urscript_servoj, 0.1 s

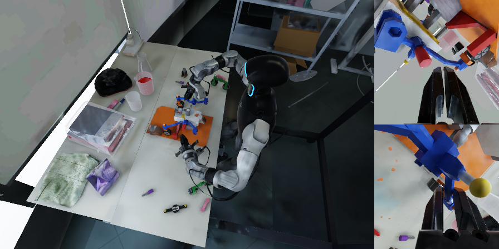R joints -59 -71 49 -16 -9 5 67, 315 -127 101, 34 30 -89, 67 59 46, 10. L joints -33 71 -54 2 76 -8 41, 297 97 90, 45 -89 -11, 58 38 -73, 0. Camera 200 532 902, 9 -53 -85, -99 -16 0
servoj([-1.0381, -1.2406, 0.8524, -0.2819, -0.1507, 0.0859, 1.1695]) # right
rq_move(224) # right
servoj([-0.5833, 1.2340, -0.9510, 0.0349, 1.3328, -0.1324, 0.7224]) # left
rq_move(255) # left

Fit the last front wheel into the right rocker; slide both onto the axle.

servoj([-1.0313, -1.2374, 0.9015, -0.3543, -0.2961, 0.1708, 1.1412]) # right
rq_move(255) # right
servoj([-0.5896, 1.2384, -0.9455, 0.0367, 1.3300, -0.1245, 0.7265]) # left
